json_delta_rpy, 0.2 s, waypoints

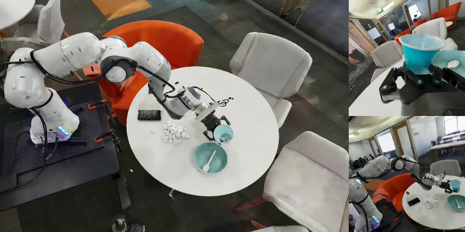R 734 -340 128, 34 -90 -26, -89 -22 -40, 72. Camera 296 -700 1062, 22 52 -83, 93 -36 2

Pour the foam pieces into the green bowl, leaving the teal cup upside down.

{"arm": {"position": {"x": 2.1, "y": -20.5, "z": 10.7}, "rotation": {"roll": 1.6, "pitch": -4.2, "yaw": -1.1}}}
